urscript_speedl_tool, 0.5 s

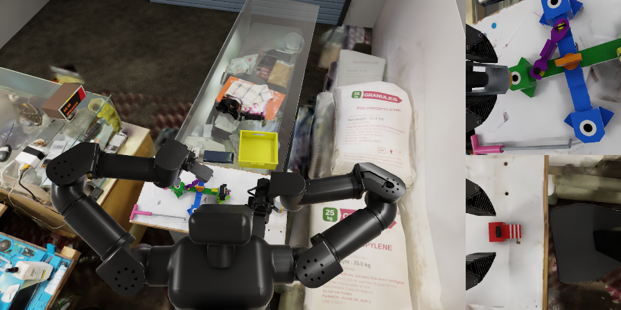R 112 1035 374, -2 100 1, -99 -2 15, 47. L -208 983 524, -24 97 10, -39 0 -92, 41. Camera 1091, 2 84 55, 100 -3 0

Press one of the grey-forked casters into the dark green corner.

speedl(in_tool([0.001, -0.003, 0.002, 0.01, 0.00, -0.02]), a=5) # right
rq_move(140) # right
speedl(in_tool([0.000, 0.000, 0.001, 0.00, 0.00, 0.00]), a=5) # left
rq_move(255) # left
